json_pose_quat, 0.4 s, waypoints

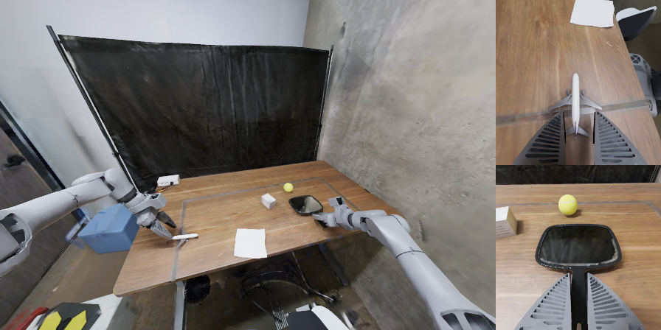R 652 -365 34, 70 20 -68, 26 -97 -1, 25. L 517 382 75, 4 -43 -90, -99 -13 2, 50. Base. Camera 52 25 704, 87 0 -50, 0 -100 0
{"right": {"position": [0.652, -0.365, 0.034], "rotation": [0.057, -0.910, -0.119, -0.393], "gripper": 0.025}, "left": {"position": [0.517, 0.382, 0.075], "rotation": [0.152, 0.735, -0.642, 0.159], "gripper": 0.050}, "base": [0.000, 0.000, 0.000]}

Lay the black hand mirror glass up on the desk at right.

{"right": {"position": [0.651, -0.363, 0.026], "rotation": [0.054, -0.911, -0.118, -0.390], "gripper": 0.000}, "left": {"position": [0.521, 0.384, 0.078], "rotation": [0.146, 0.735, -0.642, 0.165], "gripper": 0.051}}
